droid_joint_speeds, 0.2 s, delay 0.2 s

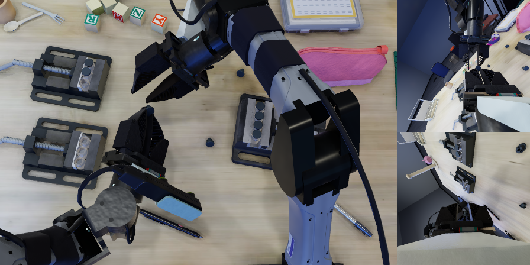R joints 21 123 108 -73 -53 23, 337 46 164, -27 75 -60, -14 -65 -75, 37. L joints -59 79 12 64 -45 44, 284 34 174, 97 -23 -4, -19 -66 -73, 15. Camera 8 -2 859, 33 -7 -94, -1 -100 7

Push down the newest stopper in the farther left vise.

[-0.04, 0.06, 0.10, 0.12, 0.29, 0.72, 0.61, 0.51, -0.31, 0.25, -0.91, 0.48, -0.55, 0.90]
